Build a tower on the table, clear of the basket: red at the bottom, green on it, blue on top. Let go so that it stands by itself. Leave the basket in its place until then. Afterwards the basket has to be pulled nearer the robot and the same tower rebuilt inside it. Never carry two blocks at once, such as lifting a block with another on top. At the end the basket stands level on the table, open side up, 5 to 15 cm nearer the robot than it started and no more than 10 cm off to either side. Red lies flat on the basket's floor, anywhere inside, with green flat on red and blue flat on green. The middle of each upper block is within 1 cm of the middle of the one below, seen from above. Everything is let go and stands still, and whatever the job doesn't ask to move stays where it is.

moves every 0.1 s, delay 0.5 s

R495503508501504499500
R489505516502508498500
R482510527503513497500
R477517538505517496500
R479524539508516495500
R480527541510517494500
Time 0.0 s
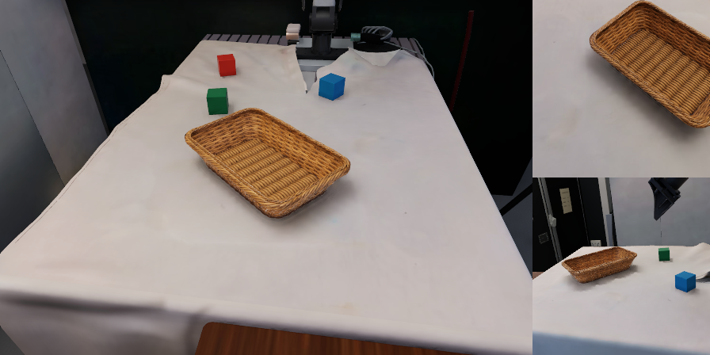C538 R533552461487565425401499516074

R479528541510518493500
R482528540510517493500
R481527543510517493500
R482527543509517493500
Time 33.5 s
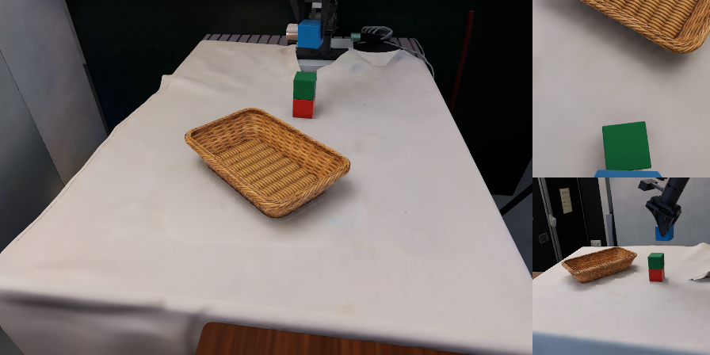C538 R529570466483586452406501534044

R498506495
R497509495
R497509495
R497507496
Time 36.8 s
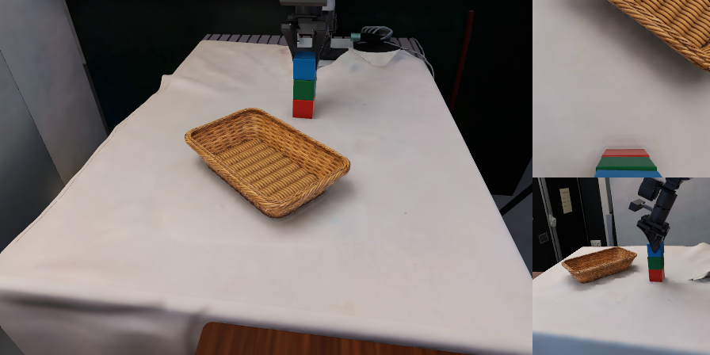C538 R526584458489588453403500524044

R499498499
R500498499
R499498499
R499488499500500500482
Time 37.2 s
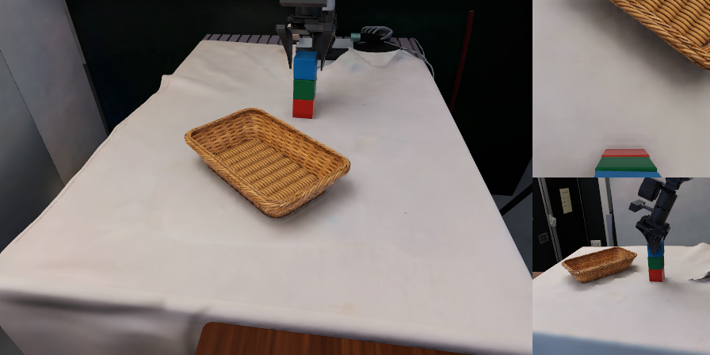C538 R526584458489588454403500524072

R500478499500500500482
R496457498499503499493
R492442497497505498508
R480453495497509496500
R469473496498513494500
R463494497500515492500
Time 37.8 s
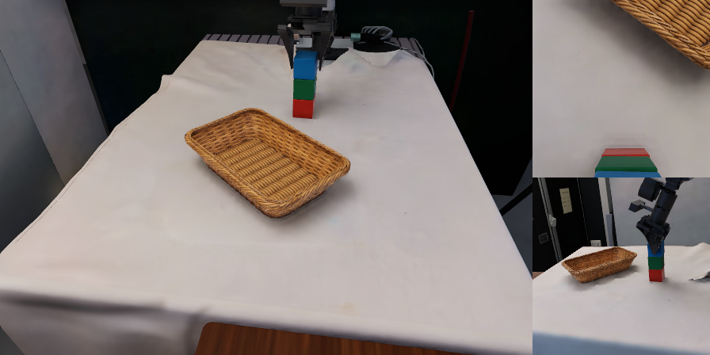C538 R526584458489588454403500524056

R477506500503510492500
R479506495500509492500
R476503490497510492500
R468502484494512492500
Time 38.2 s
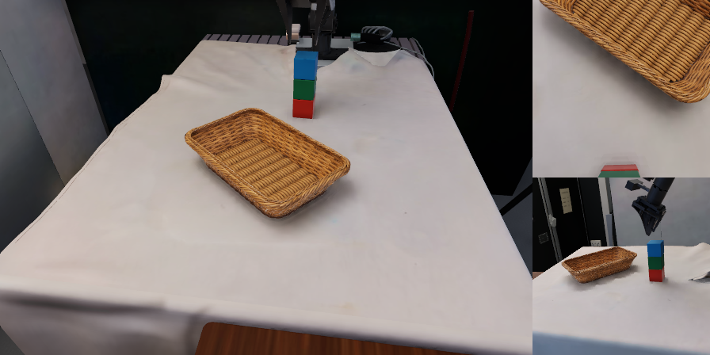C538 R521566453485583447404501528055

R472501487494511493500
R471502485493511494500
R470500481492511494500
R463500476491512494500
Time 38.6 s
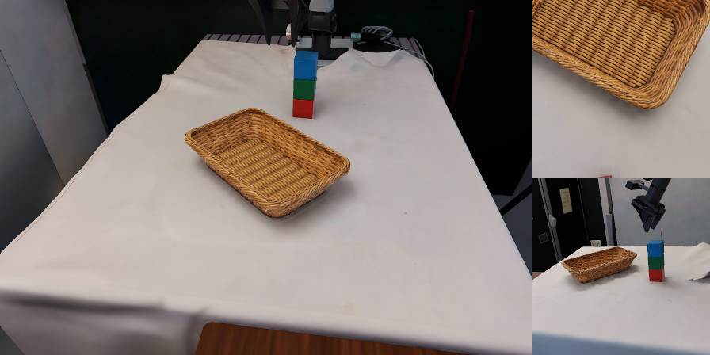C538 R510568452483585450408505540055

R470499480492510495500
R469501482492511495500
R469501482492511494500
R462501477491513494500
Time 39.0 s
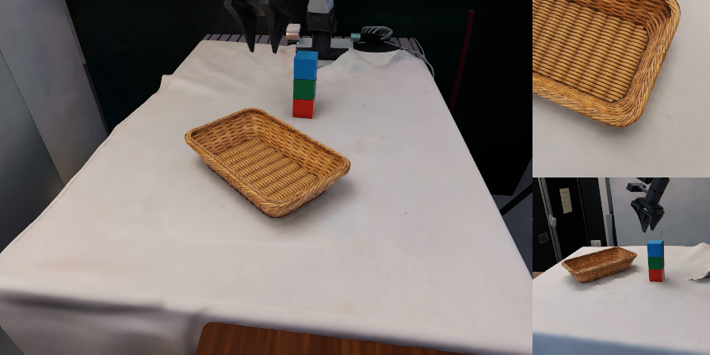C538 R500571450482585450414511550055

R469500481492511495500
R470505482492511495500
R472508480492512494500
R466510475491513494500
